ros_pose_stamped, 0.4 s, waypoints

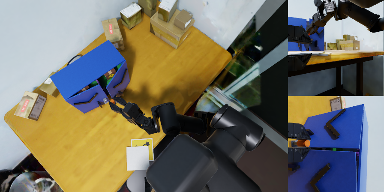R 451 -48 145, 89 14 -43, 15 -99 0, 17. L 62 108 26, 72 -69 0, 0 0 -100, 25. Camera 163 26 1028, 21 -22 -95, -73 -69 0
right_pose: {position: {x: 0.4512, y: -0.0483, z: 0.1451}, orientation: {x: -0.844, y: -0.063, z: -0.531, w: 0.042}}
right_gripper: {position: 0.0172}
left_pose: {position: {x: 0.0622, y: 0.1080, z: 0.0261}, orientation: {x: -0.278, y: 0.652, z: -0.649, w: 0.276}}
left_gripper: {position: 0.0245}

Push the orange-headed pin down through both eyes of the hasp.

right_pose: {position: {x: 0.4855, y: -0.0407, z: 0.1513}, orientation: {x: -0.841, y: -0.066, z: -0.535, w: 0.045}}
right_gripper: {position: 0.0000}
left_pose: {position: {x: 0.0620, y: 0.1078, z: 0.0262}, orientation: {x: -0.277, y: 0.652, z: -0.650, w: 0.276}}
left_gripper: {position: 0.0249}
